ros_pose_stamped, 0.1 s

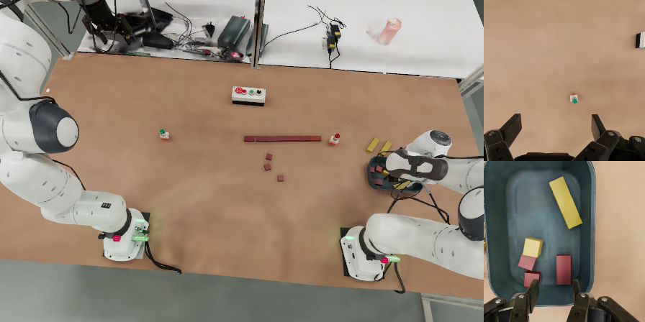R 305 -635 96, -2 -3 -100, -100 3 2, 47. L 584 515 483, 0 -8 -100, -3 -100 8, 88. Camera -141 14 1178, 39 1 -92, 8 -100 2
right_pose: {position: {x: 0.3054, y: -0.6348, z: 0.0963}, orientation: {x: 0.697, y: -0.717, z: 0.003, w: 0.016}}
right_gripper: {position: 0.0467}
left_pose: {position: {x: 0.5840, y: 0.5155, z: 0.4828}, orientation: {x: 0.999, y: -0.015, z: -0.001, w: 0.039}}
left_gripper: {position: 0.0878}

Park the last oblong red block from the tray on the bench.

right_pose: {position: {x: 0.3008, y: -0.6350, z: 0.0953}, orientation: {x: 0.697, y: -0.717, z: -0.002, w: 0.000}}
right_gripper: {position: 0.0468}
